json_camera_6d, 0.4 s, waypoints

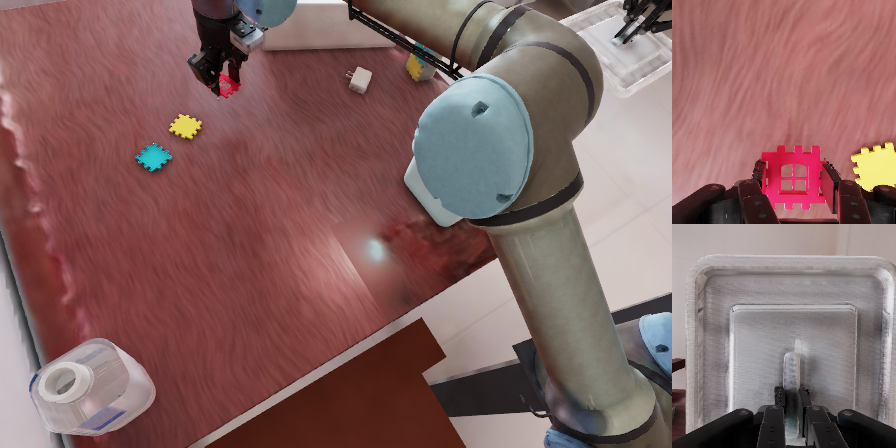R 545 -356 752, -17 43 89, 57 77 -27, 13. L -224 -284 808, -17 45 88, -60 66 -45, 47. Camera 686, 17 -45 -88
{"right": {"position": [0.545, -0.356, 0.752], "rotation": [0.802, -0.465, 0.376, 0.574, 0.774, -0.266], "gripper": 0.013}, "left": {"position": [-0.224, -0.284, 0.808], "rotation": [0.779, 0.608, -0.157, -0.604, 0.656, -0.453], "gripper": 0.047}}

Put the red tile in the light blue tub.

{"right": {"position": [0.545, -0.356, 0.752], "rotation": [0.801, -0.465, 0.376, 0.574, 0.774, -0.266], "gripper": 0.000}, "left": {"position": [-0.080, -0.333, 0.782], "rotation": [0.728, 0.659, -0.188, -0.663, 0.606, -0.439], "gripper": 0.007}}
